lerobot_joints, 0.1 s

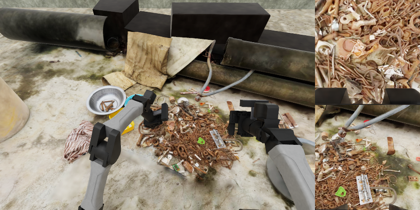R joints 0 72 71 -41 0 0, 338 -304 231, 74 1 -67, 1 -100 0, 74. L joints -23 132 116 -60 23 65, 443 85 70, 7 -45 -89, -100 0 -8, 15. Camera -51 34 848, 64 3 -76, 3 -100 -1
{"right_j1.pos": 0.1, "right_j2.pos": 72.4, "right_j3.pos": 71.2, "right_j4.pos": -41.1, "right_j5.pos": -0.5, "right_j6.pos": -0.4, "right_grip.pos": 100, "left_j1.pos": -22.9, "left_j2.pos": 131.9, "left_j3.pos": 116.3, "left_j4.pos": -59.7, "left_j5.pos": 23.0, "left_j6.pos": 65.2, "left_grip.pos": 21}

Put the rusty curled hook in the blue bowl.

{"right_j1.pos": 0.1, "right_j2.pos": 72.4, "right_j3.pos": 71.2, "right_j4.pos": -41.1, "right_j5.pos": -0.5, "right_j6.pos": -0.4, "right_grip.pos": 100, "left_j1.pos": -23.4, "left_j2.pos": 132.4, "left_j3.pos": 114.7, "left_j4.pos": -60.3, "left_j5.pos": 23.3, "left_j6.pos": 66.3, "left_grip.pos": 22}
